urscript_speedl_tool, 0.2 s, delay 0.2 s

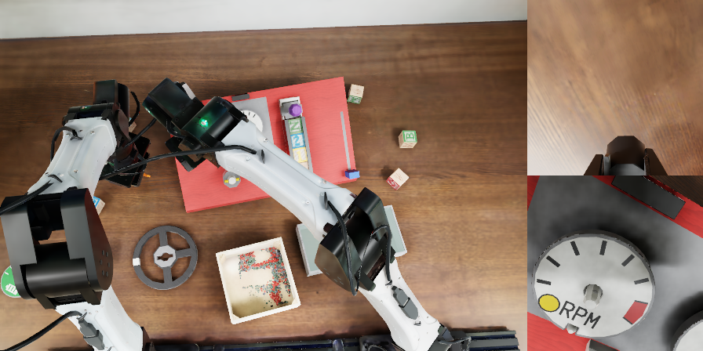R -101 753 372, -9 89 46, 78 -22 59, 91. L -261 847 332, -5 100 5, 29 -3 96, 17. Camera 895, 1 93 36, 100 -1 0

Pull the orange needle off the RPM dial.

speedl(in_tool([0.001, 0.000, -0.005, 0.00, 0.00, 0.00]), a=5) # right
rq_move(23) # right
speedl(in_tool([0.002, 0.002, -0.006, 0.01, 0.02, 0.00]), a=5) # left
rq_move(255) # left
